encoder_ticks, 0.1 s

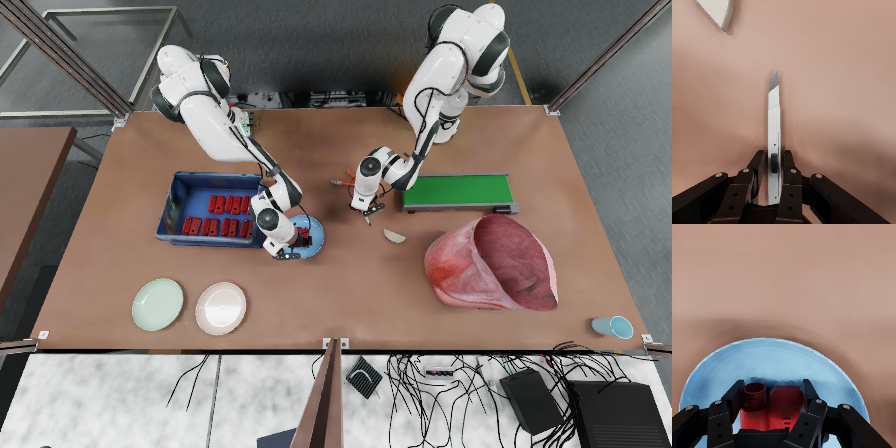R joints 23 46 9 -92 0 140 27, 593 -147 19, -1 10 -99, 4 -99 -10, 64. L joints -41 30 -3 -120 2 150 -70, 414 128 15, 0 0 -100, 41 -91 0, 23. Camera 869 24 1056, -34 -1 -94, 0 100 -2
2306,2567,2150,1001,2053,3644,2351,64,1577,2393,2014,685,2075,3755,1249,23

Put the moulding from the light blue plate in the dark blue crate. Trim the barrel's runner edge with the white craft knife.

2308,2568,2148,1000,2053,3647,2355,24,1577,2393,2014,685,2075,3755,1249,0
